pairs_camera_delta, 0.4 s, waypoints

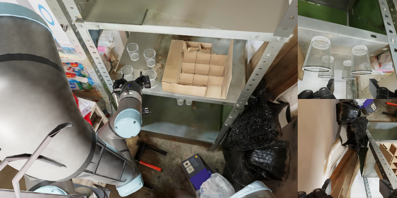R 455 -60 352, 19 -1 98, -97 -13 19, 87. L -66 -97 809, -3 -56 83, -99 13 5, 68. Camera 751, -11 -48 -87

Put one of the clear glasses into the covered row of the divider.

L: position x=-27 y=+3 z=+4 rotation rx=+0.9 ry=-1.2 rz=-1.0 grip=+1
